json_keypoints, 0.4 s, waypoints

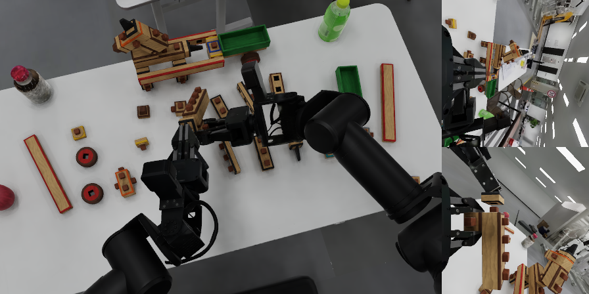R 519 30 196, 16 95 -28, 66 -32 -68, 31. L 500 51 267, 93 -23 -27, -16 -95 26, 6. Camera 239 46 1045, 27 -7 -96, -25 -97 0
{"right": {"points": [499.9, -83.7, 229.8, 502.6, 37.9, 213.8, 536.3, 21.8, 178.8]}, "left": {"points": [387.6, 78.6, 299.0, 497.7, 38.5, 270.0, 501.9, 63.2, 263.2]}}

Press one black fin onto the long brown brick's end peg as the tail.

{"right": {"points": [500.0, -83.8, 229.9, 513.2, 32.9, 203.3, 526.3, 26.6, 189.7]}, "left": {"points": [390.4, 77.5, 296.2, 501.0, 40.0, 266.8, 504.2, 59.0, 261.4]}}
